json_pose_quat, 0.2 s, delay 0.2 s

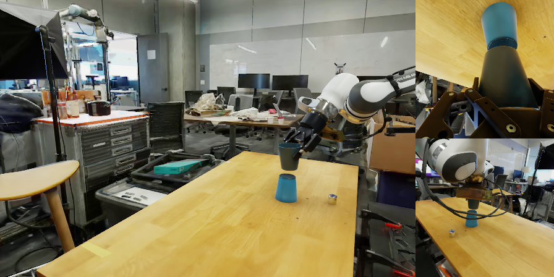R 462 -83 155, 42 50 -76, -74 67 2, 74. Camera 249 816 400, 50 -84 -21, -86 -51 0
{"arm": {"position": [0.462, -0.083, 0.155], "rotation": [0.312, -0.378, 0.858, 0.152], "gripper": 0.074}}

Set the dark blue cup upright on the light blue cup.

{"arm": {"position": [0.463, -0.072, 0.156], "rotation": [0.337, -0.390, 0.842, 0.161], "gripper": 0.033}}
